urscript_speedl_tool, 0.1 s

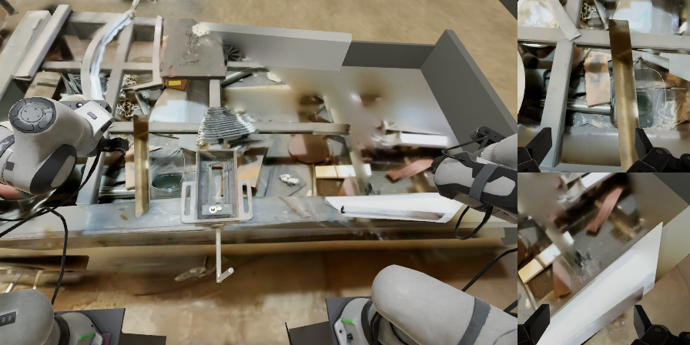R 627 667 410, 22 92 33, 80 3 -60, 88. L -387 706 477, -9 90 42, 99 3 16, 88. Camera 1152, 8 85 52, 100 -9 0

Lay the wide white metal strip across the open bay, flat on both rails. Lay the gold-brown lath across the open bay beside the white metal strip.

speedl(in_tool([0.026, 0.047, 0.068, -0.07, -0.01, 0.20]), a=5) # right
rq_move(0) # right
speedl(in_tool([0.006, 0.042, 0.071, 0.02, -0.02, -0.03]), a=5) # left
rq_move(0) # left
